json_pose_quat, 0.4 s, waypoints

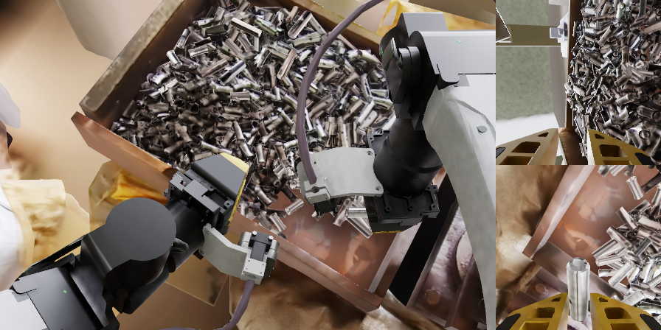R 320 -120 122, -17 3 -99, 92 35 -15, 14. L 311 42 138, 86 -39 -33, -33 9 -94, 19. Camera 108 -28 702, 36 10 -93, 27 -96 0
{"right": {"position": [0.320, -0.120, 0.122], "rotation": [0.077, -0.569, -0.818, 0.038], "gripper": 0.014}, "left": {"position": [0.311, 0.042, 0.138], "rotation": [0.300, -0.462, 0.673, -0.493], "gripper": 0.019}}

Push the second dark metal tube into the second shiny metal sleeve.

{"right": {"position": [0.253, -0.171, 0.123], "rotation": [0.023, -0.538, -0.842, -0.018], "gripper": 0.000}, "left": {"position": [0.325, 0.065, 0.133], "rotation": [0.204, -0.504, 0.737, -0.401]}}
